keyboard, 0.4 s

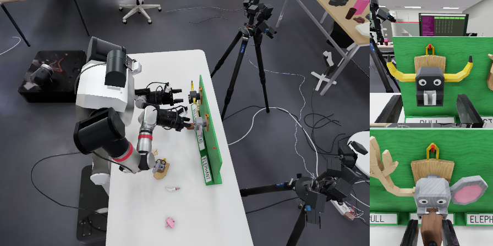R 13 1069 745, 88 47 13, 14 0 -99, 28. L -29 1064 945, 99 -3 12, 12 -1 -99, 69. Camera 1285, 0 82 57, 100 0 0

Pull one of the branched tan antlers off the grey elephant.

R> d7 f6 s2 e1 z39
